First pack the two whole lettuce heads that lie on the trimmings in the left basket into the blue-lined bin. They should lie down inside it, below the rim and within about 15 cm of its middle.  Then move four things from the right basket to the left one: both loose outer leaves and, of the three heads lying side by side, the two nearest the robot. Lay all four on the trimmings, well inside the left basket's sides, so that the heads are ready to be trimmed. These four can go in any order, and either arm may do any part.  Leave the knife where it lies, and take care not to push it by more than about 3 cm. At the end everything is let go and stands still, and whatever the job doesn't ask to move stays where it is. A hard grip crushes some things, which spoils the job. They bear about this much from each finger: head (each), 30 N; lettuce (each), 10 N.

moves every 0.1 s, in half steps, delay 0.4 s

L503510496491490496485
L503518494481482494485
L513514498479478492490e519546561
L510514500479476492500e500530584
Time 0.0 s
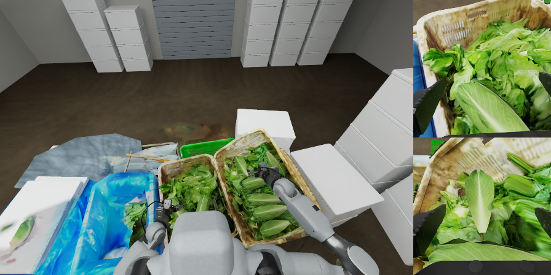C547 R573746413476560577595499530101e636703274 L441783376510558581599497489100e384749240

L513516498477478493500
L511518498475476491500
L512518500477476491500e538542575
L508520502477476493500e518522585
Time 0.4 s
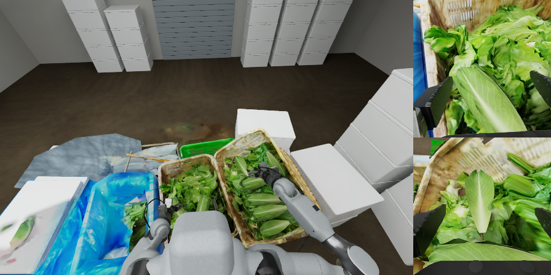C547 R573746413476560577595499530101e636703274 L441788374502569572600492505086e390758247

L510522500475476491500
L506520501477476493500
L475512501485484505500e385334651
L473510503487486506500e450390600
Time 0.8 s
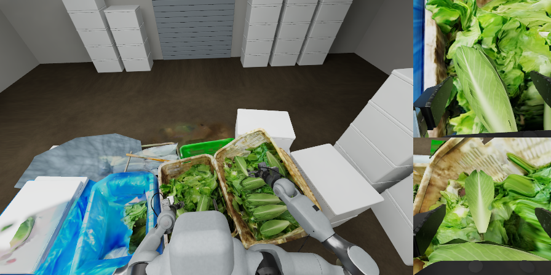C547 R573746413476560577595499530101e636703274 L443793372494582557596489525086e392762264

L494514499484486499500
L497512504486486499500
L497508504492490500500e495458544
L497506504492492498500
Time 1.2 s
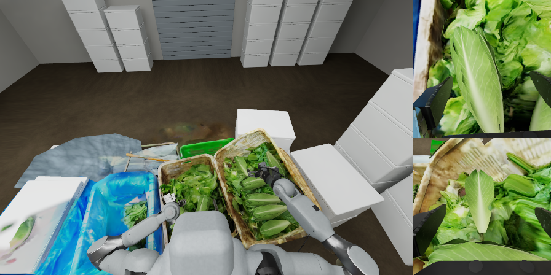C547 R573746413476560577595499530101e636703274 L445796370493590544591488540086e374741292

L500510498488488498500
L500512500486484497500e505472538
L500508502490492498500
L497502506
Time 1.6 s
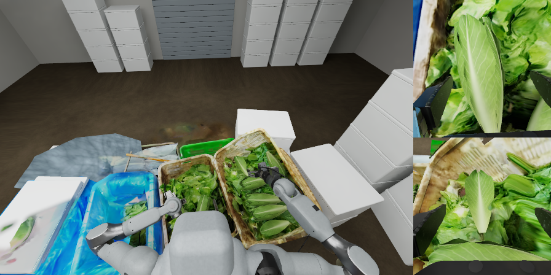C547 R573746413476560577595499530101e636703274 L445799370491593534587491548086e373731304

Le499490506
Le499490506
hold
hold
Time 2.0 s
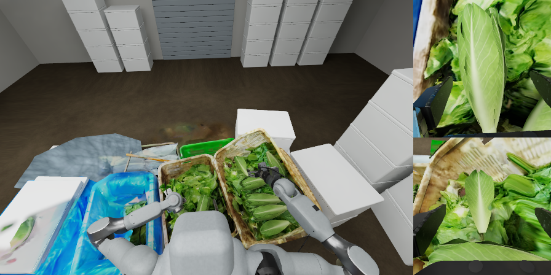C547 R573746413476560577595499530101e636703274 L445801369490596526583493556086e373728309

hold
L493530503500498500500
L489554504500496500500
L485564495
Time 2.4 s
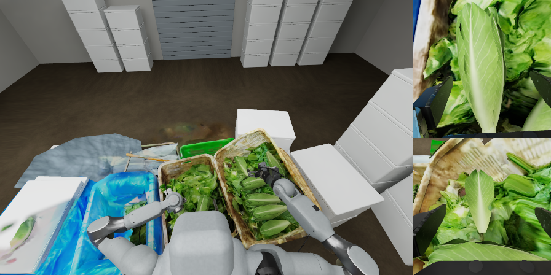C547 R573746413476560577595499530101e636703274 L446801369490596526583493555086e373727309

L493536495e496486507
L497528495e499480514
L495526505
L494532501
L498526500
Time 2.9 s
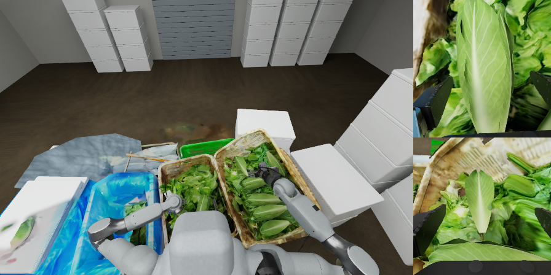C547 R573746413476560577595499530101e636703274 L444810370490596526582493557086e373728308

L502522498
L502518498e503488515
L502518498e503484517
L498514502
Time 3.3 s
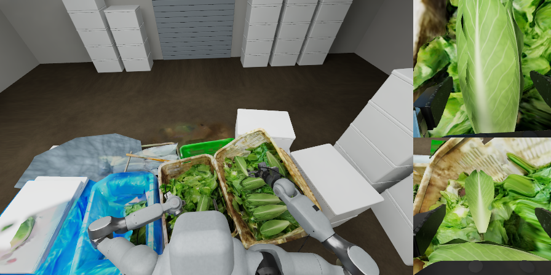C547 R573746413476560577595499530101e636703274 L443815370490596526582493557086e373727309

L500514502
L502512500
L502506498500498500493
L502502498500498500493e502492511
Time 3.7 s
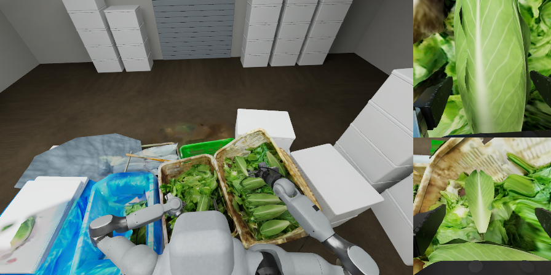C547 R573746413476560577595499530101e636703274 L443819370490596526582493557086e373726310

L504502499500500500486e502492509
L504500503502502500486
L502500500500502500486
L498500498500500500486
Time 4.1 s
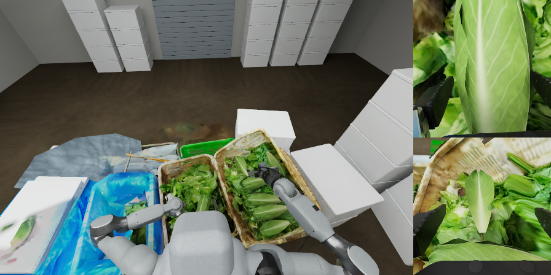C547 R573746413476560577595499530101e636703274 L443820370490596526581493558082e374726311

L497502495500498502486
L497502495500500502486
L497502495498502502493
L498502498498500500493
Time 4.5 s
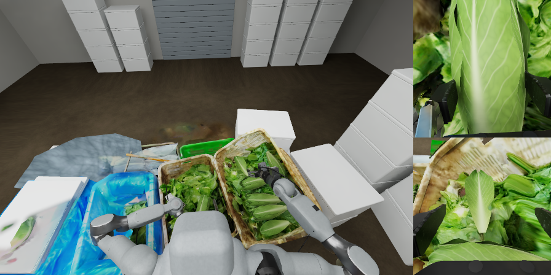C547 R573746413476560577595499530101e636703274 L444820371490596527582492557067e374725312

L498502498500498500493
hold
hold
hold
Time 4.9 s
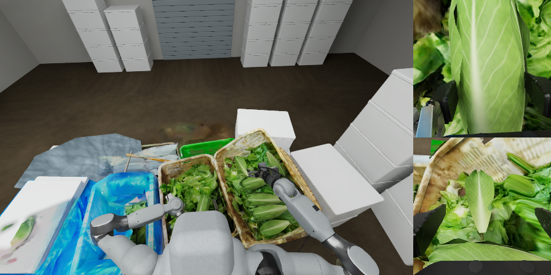C547 R573746413476560577595499530101e636703274 L443820371490596526582493557066e374725312

hold
L493476496
L485450495
L482408507
L483380513505502497490
L477374514507502497490
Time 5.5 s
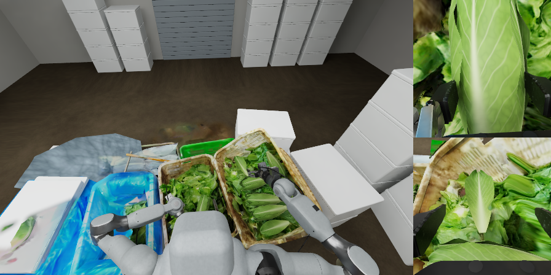C547 R573746413476560577595499530101e636703274 L443820370489596525581494558066e373724311

L473376513509502498490
L462394507506504499490e469438459
L452412505506506501490e469440449
L442440503506506503490
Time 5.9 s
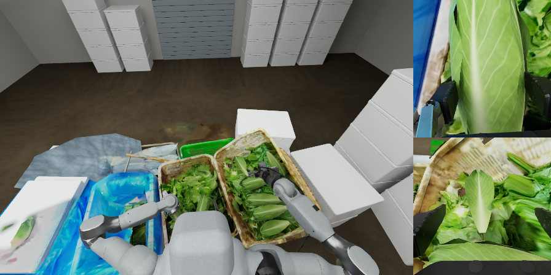C547 R573746413476560577595499530101e636703274 L436804367488597523581496558066e368716306

L443460499506506503490
L442476497506506503490
L440484496506506503490
L440488496506506503490
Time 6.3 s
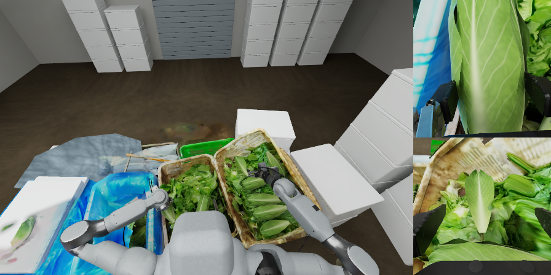C547 R573746413476560577595499530101e636703274 L426787365488596523583497556066e362705297

L438492494504506503490
L436494492503506505490
L436494494503506505490
L436494494502506502490
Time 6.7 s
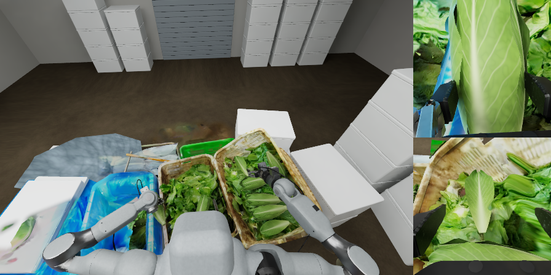C547 R573746413476560577595499530101e636703274 L413784362486596525585499552066e358700283

L432492495503506505490
L434492495503506505490
L436494494504506503490
L432494495503506505490
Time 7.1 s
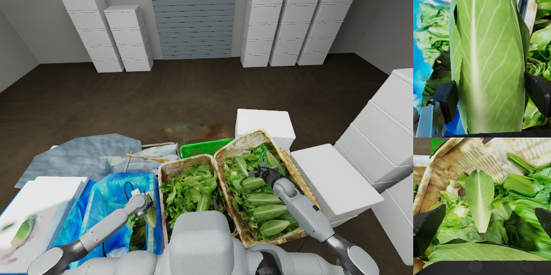C547 R573746413476560577595499530101e636703274 L399784359485595525588501548066e357695270

L432494493501504504490
L436494494503504505490
L430494494503506505490
L434494491501506504490
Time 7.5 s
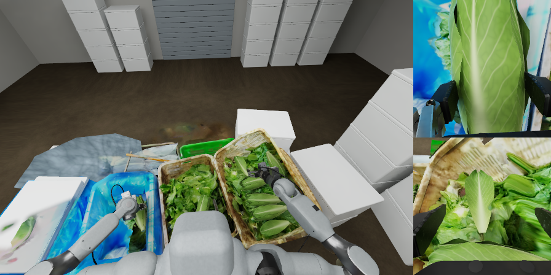C547 R573746413476560577595499530101e636703274 L385784356483595527590504544066e358691258

L432496493503504505490e509468475
L434498493503506505490e510464480
L430498492501506506490
L436506495501506504490
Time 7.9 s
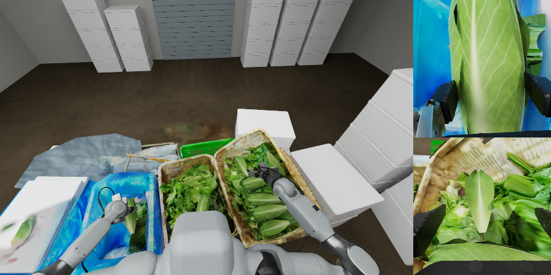C547 R573746413476560577595499530101e636703274 L371784353481594527591507540066e359687250

L438514496503506505490
L443530491e503474507
L448538494502504502490e498476518
L458548496
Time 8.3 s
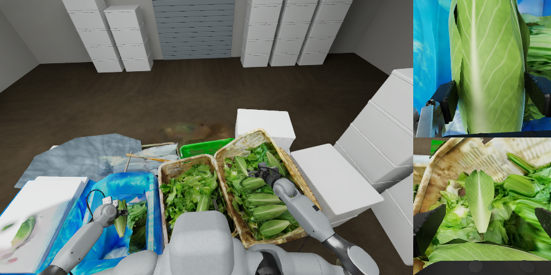C547 R573746413476560577595499530101e636703274 L358785350479594528593510536066e361681246

L469554502502502502490
L487564504
L495568505
L498566508
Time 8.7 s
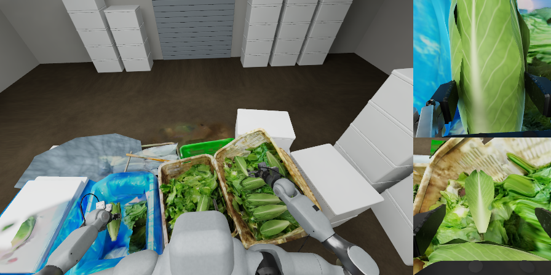C547 R573746413476560577595499530101e636703274 L346792347477593529594512533066e361678247

L500566508e490520541
L502564511e490522541
L504558509
L504534511
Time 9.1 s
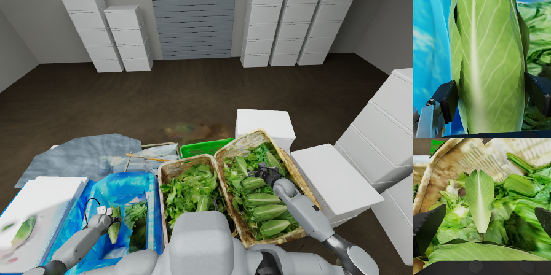C547 R573746413476560577595499530101e636703274 L342806347477593529594513533066e360681253

L504528511
L505526515
L507526514
L506520513
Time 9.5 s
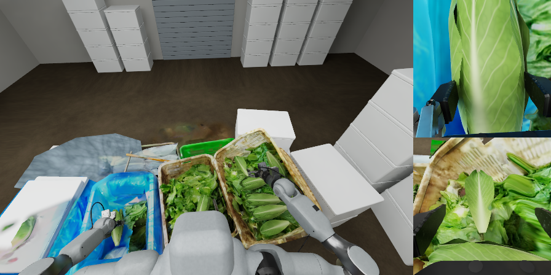C547 R573746413476560577595499530101e636703274 L342819346477593529594514533066e358686259

L506516513
L506512513
L505510515
L505510515
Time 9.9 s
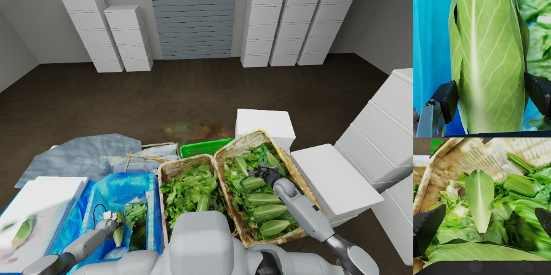C547 R573746413476560577595499530101e636703274 L342825346476593529594514533066e357689262

L507510516
L507506514
L507502514502504500514
L507502514502504500514
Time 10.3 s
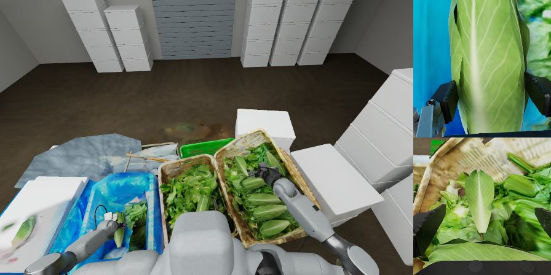C547 R573746413476560577595499530101e636703274 L341828346476593528594514533066e357691264

L509500514502502498510
L507498514
L509498514
L509498514
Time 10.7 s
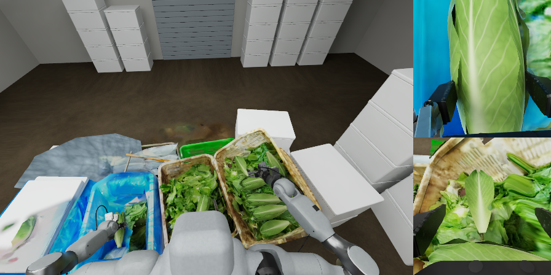C547 R573746413476560577595499530101e636703274 L341829346476593529594514532072e357692264

L510498512
L508498512
L508498512
L507498507
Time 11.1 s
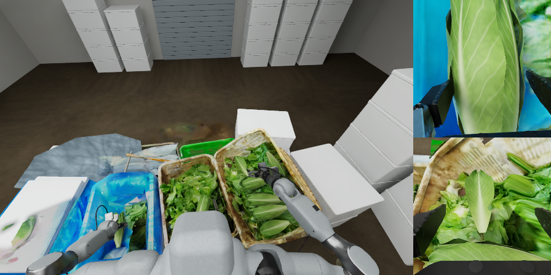C547 R573746413476560577595499530101e636703274 L341830346476593529594514532079e357692265

L505498505
L504498503
hold
hold
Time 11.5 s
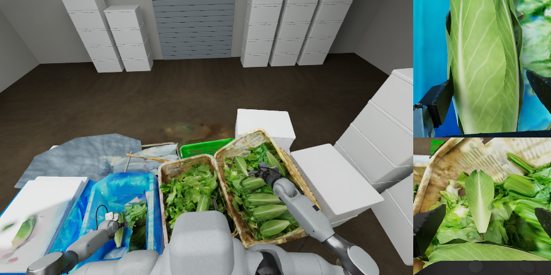C547 R573746413476560577595499530101e636703274 L342829347476593529594514532079e357692265

L502472500
L502446500
L516416503502502500500
L529400500500502500500
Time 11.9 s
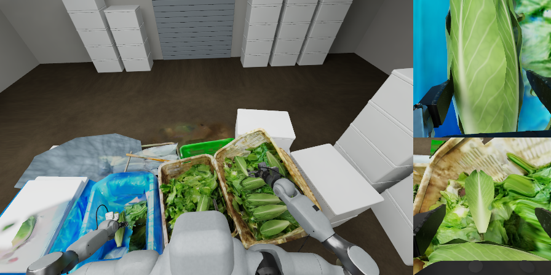C547 R573746413476560577595499530101e636703274 L342829347477593530594514531079e357692264

L546418503498504500500
L553440508500506500500
L558456503498506498507
L551458502498506500507
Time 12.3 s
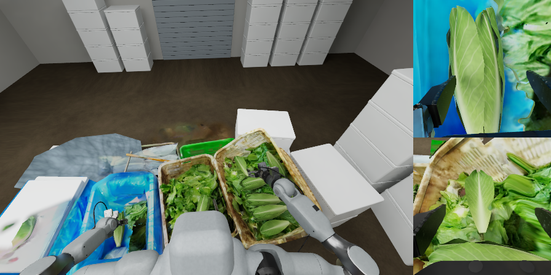C547 R573746413476560577595499530101e636703274 L346817348479593530595512530079e358686260

L548460503498506500505
L549462501498506500500e502482498
L548462503498506500500e502482500
L547464499496506499500
